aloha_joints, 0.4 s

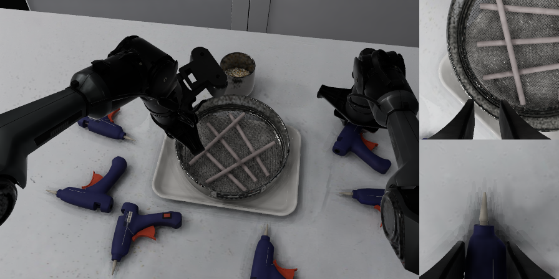R joints 10 149 -128 -6 59 35, 568 -235 19, 28 -11 -95, -38 -92 -1, 30. L joints -27 122 -100 2 53 13, 450 79 99, 32 -11 -94, -73 -66 -17, 21. Camera 4 -47 718, 56 10 -82, 17 -98 0
[-0.470, 2.138, -1.744, 0.037, 0.932, 0.233, 0.20, 0.176, 2.600, -2.237, -0.108, 1.027, 0.617, 0.28]

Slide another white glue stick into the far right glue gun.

[-0.541, 2.138, -1.718, 0.043, 0.807, -0.135, 0.19, 0.176, 2.601, -2.264, -0.099, 1.050, 0.612, 0.00]
